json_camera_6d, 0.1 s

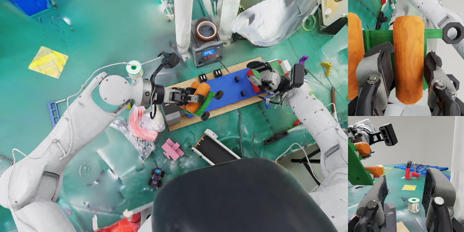R 254 -151 796, -84 -27 -47, 18 -96 23, 46. L 70 -54 731, 94 6 33, 32 14 -94, 35. Camera 1044, 0 -22 -98
{"right": {"position": [0.254, -0.151, 0.796], "rotation": [0.513, -0.102, -0.852, 0.184, -0.957, 0.225], "gripper": 0.046}, "left": {"position": [0.070, -0.054, 0.731], "rotation": [0.102, -0.989, -0.110, 0.322, 0.137, -0.937], "gripper": 0.035}}

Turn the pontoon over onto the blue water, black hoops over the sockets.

{"right": {"position": [0.218, -0.141, 0.788], "rotation": [0.517, -0.103, -0.850, 0.178, -0.958, 0.224], "gripper": 0.045}, "left": {"position": [0.058, -0.057, 0.721], "rotation": [0.028, -0.998, -0.057, 0.264, 0.062, -0.963], "gripper": 0.000}}
